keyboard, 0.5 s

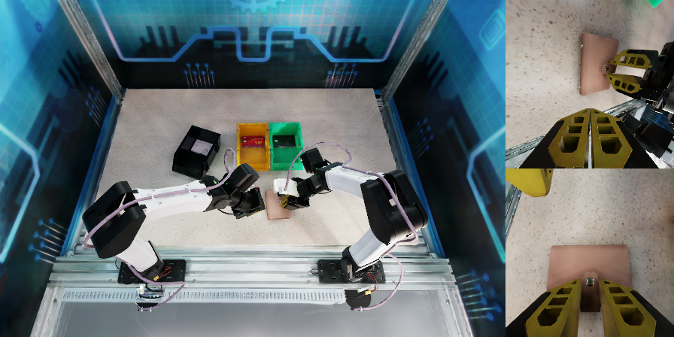R 108 912 399, -62 78 -5, -9 -1 100, 20. L 30 862 354, 57 82 10, 80 -57 16, 0. Camera 942, 0 87 50, 100 -1 0

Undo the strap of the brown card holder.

R> a1 s20 x20 L> a2 r2 s2 e3
